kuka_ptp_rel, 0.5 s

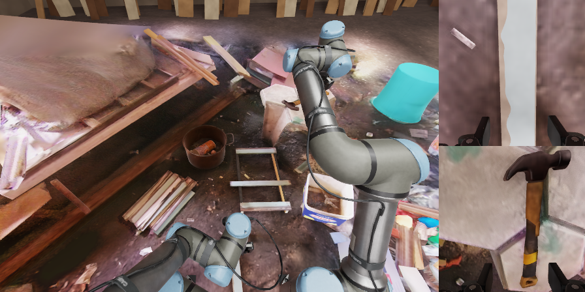R joints -89 -124 -44 -85 76 -116, 795 -412 373, 28 -21 -94, 88 44 17, 60. L joints -117 -70 -155 -47 90 -30, 142 7 17, -1 0 -100, 6 -100 0, 62. Camera -70 53 946, 65 1 -76, 0 -100 -2

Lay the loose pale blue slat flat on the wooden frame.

R: GRIP(60.5)
L: PTP_REL {A1 0.10, A2 0.04, A3 0.00, A4 0.03, A5 -0.01, A6 0.09}
L: GRIP(21.7)
